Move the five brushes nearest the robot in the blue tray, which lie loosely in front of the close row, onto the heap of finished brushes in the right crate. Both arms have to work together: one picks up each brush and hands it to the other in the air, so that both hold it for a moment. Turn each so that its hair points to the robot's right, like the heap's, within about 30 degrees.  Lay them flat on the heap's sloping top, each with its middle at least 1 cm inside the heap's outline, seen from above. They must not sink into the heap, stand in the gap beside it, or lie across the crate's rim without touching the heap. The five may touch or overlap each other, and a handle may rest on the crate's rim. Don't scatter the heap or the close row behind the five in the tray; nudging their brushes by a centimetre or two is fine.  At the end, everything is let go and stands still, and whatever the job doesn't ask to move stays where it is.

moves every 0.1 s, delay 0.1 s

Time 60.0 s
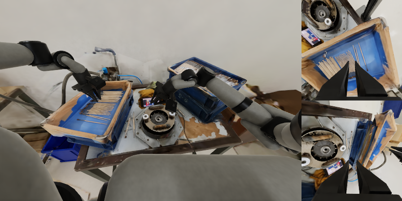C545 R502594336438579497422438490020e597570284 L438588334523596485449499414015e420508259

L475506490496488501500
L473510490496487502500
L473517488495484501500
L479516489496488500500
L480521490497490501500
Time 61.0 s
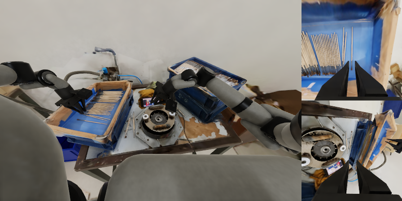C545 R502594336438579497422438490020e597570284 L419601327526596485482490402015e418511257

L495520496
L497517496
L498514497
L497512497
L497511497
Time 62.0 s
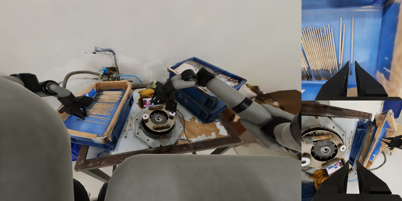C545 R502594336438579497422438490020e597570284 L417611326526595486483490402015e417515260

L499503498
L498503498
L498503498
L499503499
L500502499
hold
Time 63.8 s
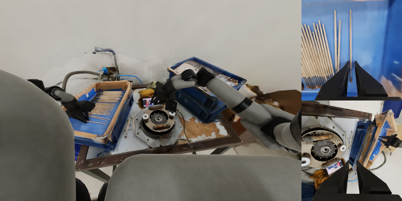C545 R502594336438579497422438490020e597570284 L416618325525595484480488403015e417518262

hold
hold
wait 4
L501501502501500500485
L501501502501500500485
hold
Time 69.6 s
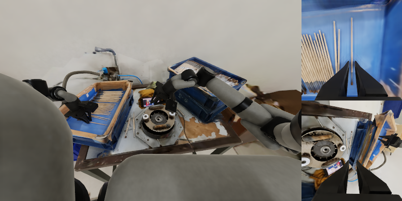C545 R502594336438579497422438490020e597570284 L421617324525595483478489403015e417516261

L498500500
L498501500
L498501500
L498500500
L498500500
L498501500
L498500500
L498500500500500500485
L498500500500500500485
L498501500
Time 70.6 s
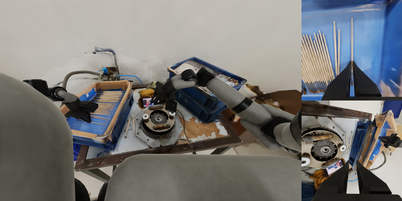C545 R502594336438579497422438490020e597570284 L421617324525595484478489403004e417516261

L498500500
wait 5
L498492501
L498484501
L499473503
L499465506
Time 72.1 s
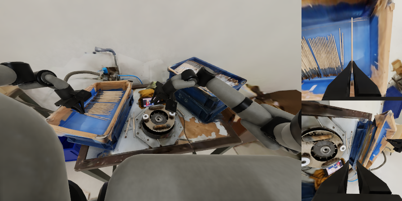C545 R502594336438579497422438490020e597570284 L419600325524595482472489405004e418510257

L518470510504512498497
L522477513505512499497
L531484512504515498497
L530487511503514498497
L531490513504513499497
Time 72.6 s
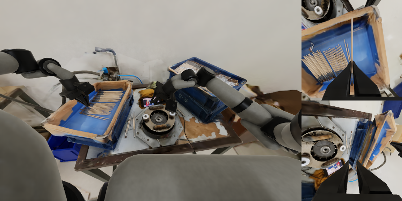C545 R502594336438579497422438490020e597570284 L429591329523596483453495412004e419509257

L533494512504515499497
L531495511504513498497
R501497500 L534495513505513498497
R503494501500499501500 L535497512505515499497
R503493502 L532495512504513498497
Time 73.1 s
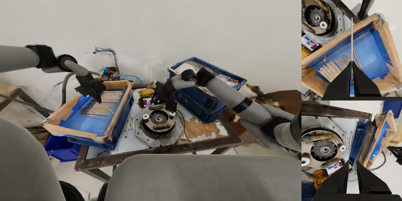C545 R502594335438579497422438490020e597570285 L442591334520596482435500424004e420510263

R505490502 L535495512504514497497e502507513
R506485503 L535497512505515498497e502509515
R506487504 L530500507503513498497
R506487504 L532502506502513498497
R507486503 L535499511504515498497
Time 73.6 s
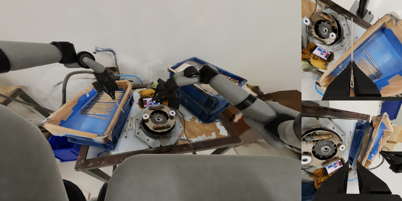C545 R504590336437578495423437491020e598567285 L456590339519597484420506440004e422513270

R506487504 L533497510504513498497
R505489503 L532498509503512498497
R505489502 L534499510504514498497
R505490503 L530498510503512498497
R504491503 L533498509503513498497
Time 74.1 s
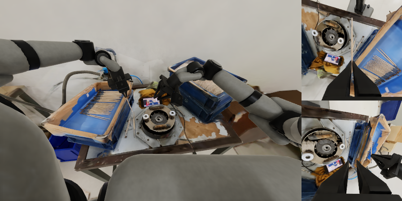C545 R506585336437578495423437491020e600564285 L471590344517597485409510460004e426516279

R503494502 L534499511504515499497
R503494502 L530498509503513499497
R502497502 L532499507503513498497
R501500501 L531499509503514499497
R500501501 L529499509503512499497
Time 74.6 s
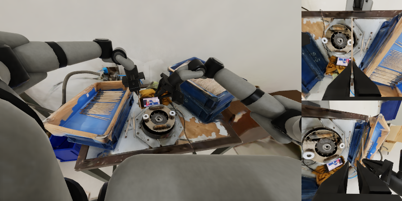C545 R506584337437578495423437490020e600563286 L485591349516598486403514481004e432521288

R496508500 L529498507502508499497
R494515499 L522498505501505499497
R492515497 L517498505501503500497
R492512496 L515498504501503500497
R493509497 L513498504
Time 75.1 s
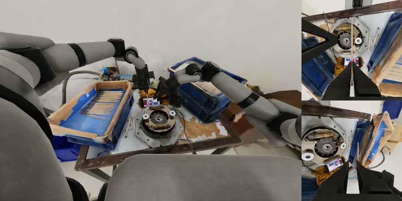C545 R505589337439579497422439490020e599566285 L496591352516598487402515491004e438524294

R495507498 L510497504
R495506497 L509497503501502500497
R495507498 L509497503
R495507497 L509497502
R495507497 L509497502501502500497
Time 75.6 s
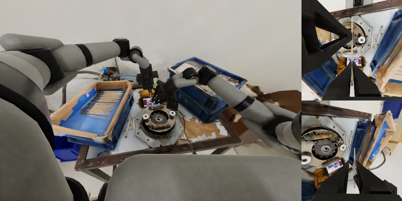C545 R503593336438579497422438490020e597569285 L500592353516598487401516493004e441526296

R497504498 L505497502
R498501498 L503497501
L501497501
L501497501
L501497501
L502497501
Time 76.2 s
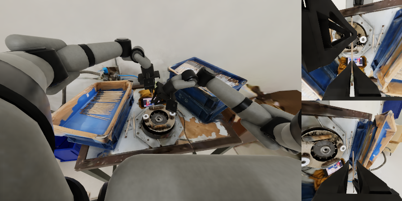C545 R502594336438579497422438490020e597570284 L501592354516598487401516494004e442526297

L502497500
L501498500
hold
hold
R499500500500500500480
R499500500500500500480
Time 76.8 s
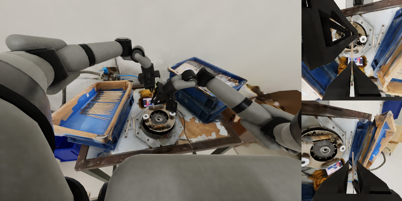C545 R502594336438578497422438490014e597570284 L502591354516598487401516494004e442526297

R499500500500500500492
hold
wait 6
L500500500500500500514
L500500500500500500513
L501500500500500500510
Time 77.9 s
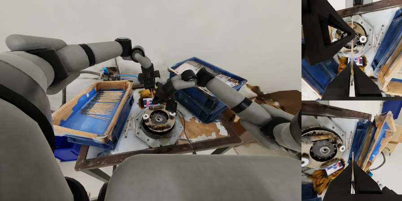C545 R502594335438578497422438490003e597571285 L502591354516598487401515494010e442526297

hold
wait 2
L496491500
L492482500
R511497507 L481483496500497500500
R521496513500501500497 L468490492499493501500
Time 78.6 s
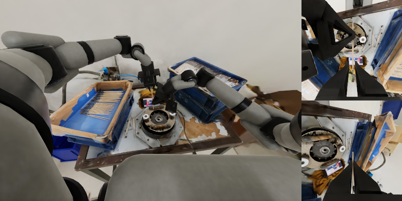C545 R502595335438578496422438490003e597570284 L501588353516598487401516495015e442524296

R529493519501507498497 L462498488497487502500
R530491519501511498497 L465502487496484502500e481482477
R521493512500508499497 L478500491497489501500e489486484
R522494513500510498497 L479498493497489501500
R526494516500515498497 L477499491497486501500
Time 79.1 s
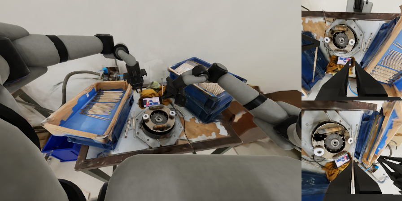C545 R515592344441581504419441499003e603566282 L485587349516598485404512475015e433517287

R523494514500513498497 L478502490497489501500
R523497512499512498497 L475502491497487501500
R526495515499514498497 L475500489497485501500
R524496514500512498497 L479500491497489501500
R523496512500512498497 L477500492497488501500
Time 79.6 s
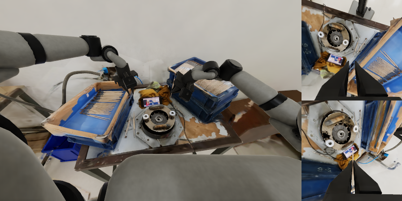C545 R527589352448583518418445518003e609562277 L475587344517597484412508454015e428513279

R526495514500515498497 L475501489496485501500
R524495514500513498497 L477502490497488501500
R522496513500512498497 L475501491497488501500
R526496515500514498497 L475500489497486501500
R524496513500512497497 L480501490497488501500
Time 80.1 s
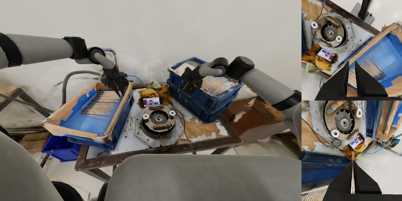C545 R539587359457585530422448536003e613558274 L464587340519597483423504436015e424510272

R523497512500512497497 L477501491497487501500
R527496515500515497497 L475502489496486501500
R525496513500512497497 L479503489497489501500
R525497512499512496497 L477505490497488501500
R529496516499515496497 L477507489496486501500
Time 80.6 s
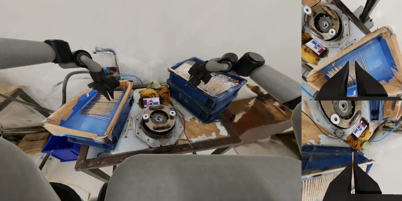C545 R550585366467586538430451552003e615555272 L453588336521596482438499421015e422508264

R526495514501513496497 L480508490497488501500
R526494515501513496497 L481511490497487501500
R530493517500515496497 L481515490497485501500
R524492514501512497497 L484514490497488501500
R523494514501512497497 L485520492497490500500
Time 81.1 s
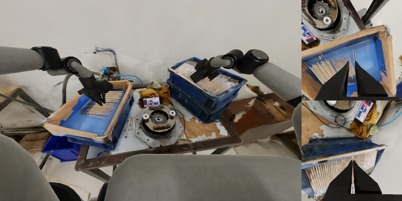C545 R564583373483588544442455568003e615554272 L442593332522596482458493410015e420508260

R526498515500513497497 L487527493497490500500
R524498515500512497497 L486531489496489500500
R516505510500507498497e499496503 L490527491497494500500
R510511506500504499497e500498501 L494522496
R509512505501503500497 L495520496
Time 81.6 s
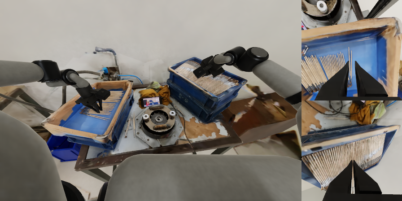C545 R574584380494588547452457576003e615553273 L437603329525595482470490405015e419510260

R509509505 L498517496
R506509503500502500497 L498515496
R505509502 L497513496
R502508502 L498512496
R503509502500501500497 L498512496
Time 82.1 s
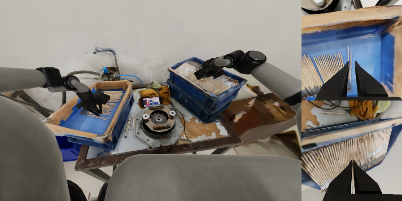C545 R578587382497588548455456578003e614554273 L436609329525595482471490405015e419513262

R502509502 L498512496e497507500
R501508501 L498511496e497507500
R501505501 L499507497
R499503500 L497503498
R499502500 L498502499
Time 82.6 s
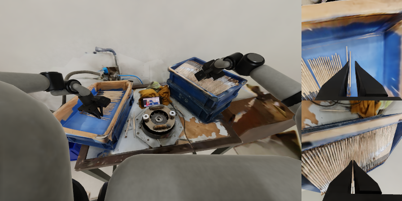C545 R580589383498588548456456579003e614555274 L436613328525595481470489405015e418515263

R498502499 L498501499
R499502499 L498501499
R499502499 L499501499
hold
hold
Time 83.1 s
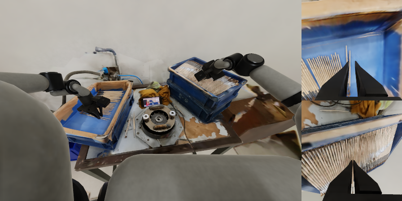C545 R580590383497588548456456578003e614555273 L435613328525595481470489405015e418515262

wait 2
L499504500
L499507500
L500509500
L500508500
L501508501
L502507500
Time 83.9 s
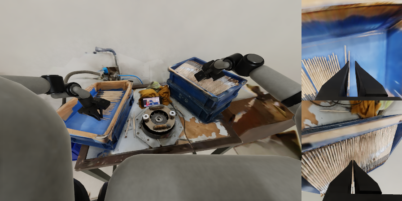C545 R580590383497588548456456578003e614555273 L435616327525595481471489405015e418516263

L501506500
L501505500
L501504499
L501504499
L501504499
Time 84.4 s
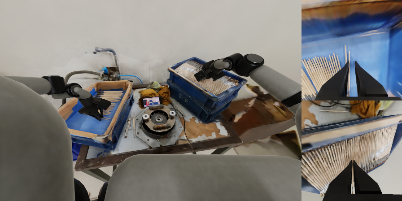C545 R579590383497588548456456578003e614555273 L435616328525595482471490405015e418517263

L501504499
L501504498
L501504498
L501504498
L500503495
L499503493
L498503490
L498503488
L497503487
L497503487
L497499490
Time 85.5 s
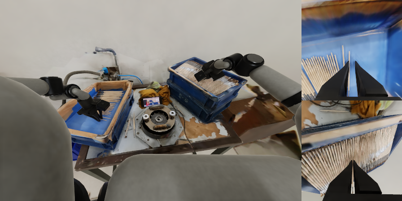C545 R580590383497588548456456578003e614555273 L434616326525595483471491405016e417516262

L498495494
L493489500499502500500
L489485504499503500500
L480485511500504500500
L477487515501505499500
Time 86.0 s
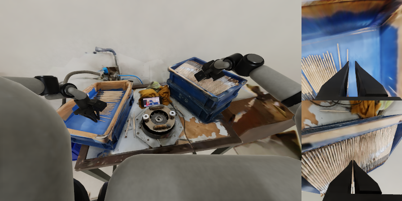C545 R580590383497588548456456578003e614555273 L430613325524595481468489406016e417515261

L486495508
L492504503498503499500
L491505504498505499500
L486502508499504500500
L492501504
